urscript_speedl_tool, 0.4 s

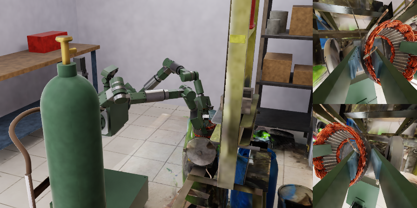R 261 743 1625, 44 87 22, -10 29 -95, 24. L 294 745 1731, 24 87 -44, -46 -29 -84, 24. Base. Head 0 26. Camera 1594, 0 34 94, 100 0 0

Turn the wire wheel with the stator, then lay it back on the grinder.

speedl(in_tool([0.000, 0.005, 0.011, 0.01, 0.01, 0.02]), a=5) # right
rq_move(255) # right
speedl(in_tool([-0.004, -0.004, 0.011, -0.01, 0.01, 0.00]), a=5) # left
rq_move(255) # left
set_base([0.000, 0.000, 0.000])
set_head([0.00, 0.00])
